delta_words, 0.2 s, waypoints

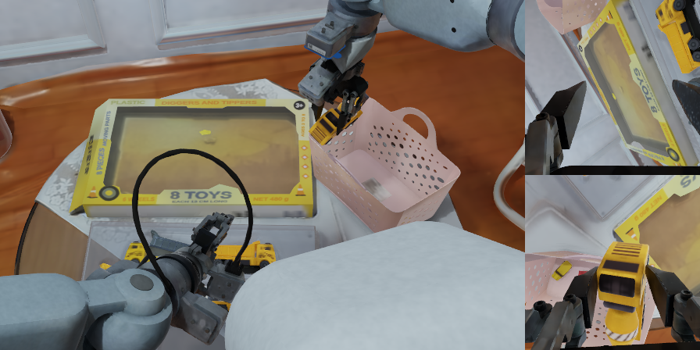R 110 770 711, -7 100 -1, -78 -5 62, 41. L -63 824 524, 29 60 74, -41 78 -47, 70. Camera 1043, 0 79 62, 100 0 0

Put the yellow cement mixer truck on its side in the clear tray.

R left 70 up 10 near 20 tipnear 8 cw 14 tipleft 7 close 41 L left 20 up 20 away 15 tipaway 12 cw 3 tipleft 4 open 4
